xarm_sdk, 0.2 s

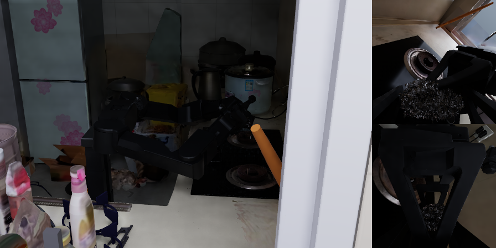R 660 73 157, 45 83 -32, 64 -5 77, 42. L 663 71 159, 22 -94 -25, -74 -33 59, 83. Base. Camera 532 -1693 793, -7 94 -34, 100 7 0
right.set_servo_cartesian([659.9, 73.2, 157.3, 112.5, -34.0, 138.6])
right.set_gripper_position(359)
left.set_servo_cartesian([662.8, 71.3, 159.0, 113.0, -50.0, -4.9])
left.set_gripper_position(708)
base.move(0.0, 0.0, 0.0)

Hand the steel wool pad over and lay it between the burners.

right.set_servo_cartesian([662.1, 55.5, 152.0, 113.9, -34.4, 136.9])
right.set_gripper_position(0)
left.set_servo_cartesian([658.4, 80.8, 161.1, 113.0, -49.2, -5.5])
left.set_gripper_position(721)
